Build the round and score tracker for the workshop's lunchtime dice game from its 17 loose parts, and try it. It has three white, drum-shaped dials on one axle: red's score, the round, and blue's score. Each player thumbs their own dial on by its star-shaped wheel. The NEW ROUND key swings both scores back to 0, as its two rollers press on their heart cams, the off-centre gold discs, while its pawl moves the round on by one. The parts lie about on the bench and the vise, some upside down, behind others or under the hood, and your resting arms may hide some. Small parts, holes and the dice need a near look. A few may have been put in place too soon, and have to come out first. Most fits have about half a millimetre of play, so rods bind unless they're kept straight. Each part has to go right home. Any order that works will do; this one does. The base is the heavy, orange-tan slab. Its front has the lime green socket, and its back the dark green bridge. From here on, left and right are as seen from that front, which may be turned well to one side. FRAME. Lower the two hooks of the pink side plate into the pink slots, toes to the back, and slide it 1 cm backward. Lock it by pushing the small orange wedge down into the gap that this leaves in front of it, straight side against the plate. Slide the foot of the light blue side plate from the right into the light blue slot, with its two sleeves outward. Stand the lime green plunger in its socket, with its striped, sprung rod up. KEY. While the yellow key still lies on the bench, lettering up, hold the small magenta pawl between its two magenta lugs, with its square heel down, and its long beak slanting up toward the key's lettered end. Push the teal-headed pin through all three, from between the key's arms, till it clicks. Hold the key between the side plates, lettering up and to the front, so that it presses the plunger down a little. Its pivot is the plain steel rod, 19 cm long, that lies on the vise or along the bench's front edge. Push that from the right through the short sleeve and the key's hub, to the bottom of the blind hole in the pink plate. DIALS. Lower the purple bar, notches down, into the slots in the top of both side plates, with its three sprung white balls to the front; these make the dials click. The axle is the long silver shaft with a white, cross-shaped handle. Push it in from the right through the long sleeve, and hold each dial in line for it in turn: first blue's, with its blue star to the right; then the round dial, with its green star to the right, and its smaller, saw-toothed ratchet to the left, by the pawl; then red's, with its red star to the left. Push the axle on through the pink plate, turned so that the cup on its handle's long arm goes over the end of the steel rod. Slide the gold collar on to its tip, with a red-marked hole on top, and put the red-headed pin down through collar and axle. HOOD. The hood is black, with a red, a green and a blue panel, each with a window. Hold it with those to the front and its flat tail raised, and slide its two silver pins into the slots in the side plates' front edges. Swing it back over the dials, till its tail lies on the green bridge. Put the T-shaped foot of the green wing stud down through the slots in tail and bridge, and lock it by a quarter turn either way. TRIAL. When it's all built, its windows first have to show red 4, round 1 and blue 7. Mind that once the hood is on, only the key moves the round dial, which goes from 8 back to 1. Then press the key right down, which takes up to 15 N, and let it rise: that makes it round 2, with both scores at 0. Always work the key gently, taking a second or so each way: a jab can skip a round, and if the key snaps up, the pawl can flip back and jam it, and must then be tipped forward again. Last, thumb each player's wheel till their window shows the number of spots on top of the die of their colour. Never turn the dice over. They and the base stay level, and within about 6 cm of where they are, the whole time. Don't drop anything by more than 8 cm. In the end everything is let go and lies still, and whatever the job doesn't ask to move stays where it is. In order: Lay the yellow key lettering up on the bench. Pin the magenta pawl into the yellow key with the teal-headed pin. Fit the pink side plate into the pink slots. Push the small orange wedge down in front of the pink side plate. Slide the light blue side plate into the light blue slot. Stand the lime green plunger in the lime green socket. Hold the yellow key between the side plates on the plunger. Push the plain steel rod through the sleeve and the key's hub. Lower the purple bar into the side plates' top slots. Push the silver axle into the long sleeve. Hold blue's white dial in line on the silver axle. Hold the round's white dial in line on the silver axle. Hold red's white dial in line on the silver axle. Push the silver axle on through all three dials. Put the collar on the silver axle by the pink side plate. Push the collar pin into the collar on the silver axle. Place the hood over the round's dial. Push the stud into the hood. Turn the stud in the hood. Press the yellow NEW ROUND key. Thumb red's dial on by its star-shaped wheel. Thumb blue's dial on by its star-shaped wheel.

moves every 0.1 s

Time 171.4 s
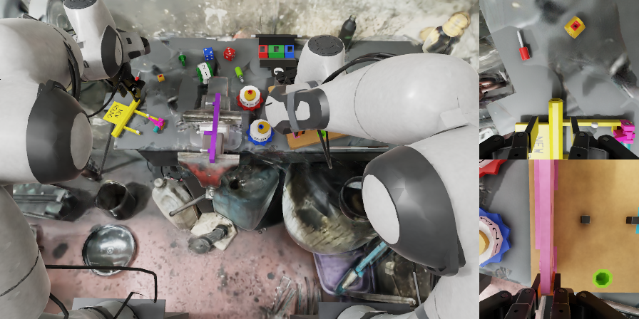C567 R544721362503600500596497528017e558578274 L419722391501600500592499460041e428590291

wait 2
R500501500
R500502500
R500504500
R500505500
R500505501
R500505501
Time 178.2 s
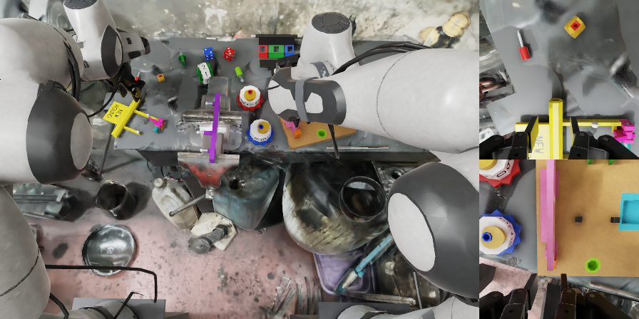C567 R543707363504600500596496528031e561573267 L419722391501600500592499460041e428590291

hold
R501497501502504499510
R501494501504507497510
R503491502506510496508
R503489501507512496500
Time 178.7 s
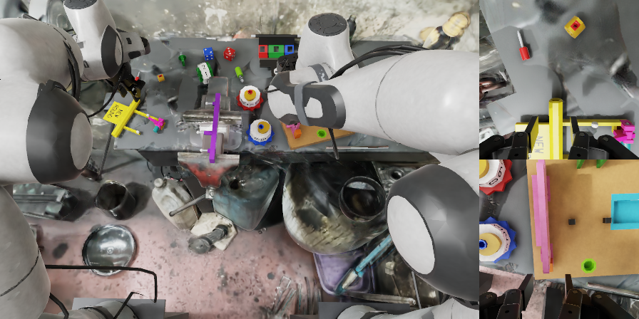C567 R544707364507600504597492521041e561573266 L419722391501600500592499460041e428590291

R505487502507514496500
R508487503508515495500
R512487506509517495500
R515487509510518494500
R519489511510518494500
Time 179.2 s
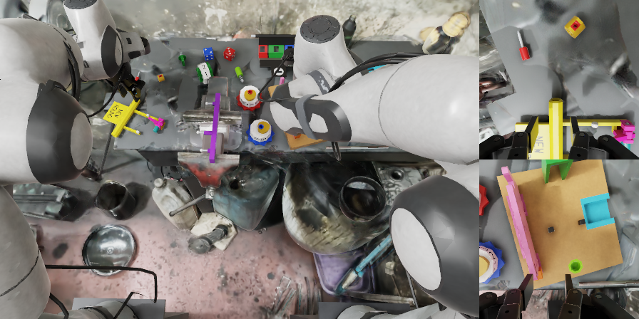C567 R548703368517598513599483500041e560572264 L419722391501600500592499460041e428590291

R521489514510519494500
R523491516510519494500
R525492519510519494500
R528494523510520494500
R531495527511521493500
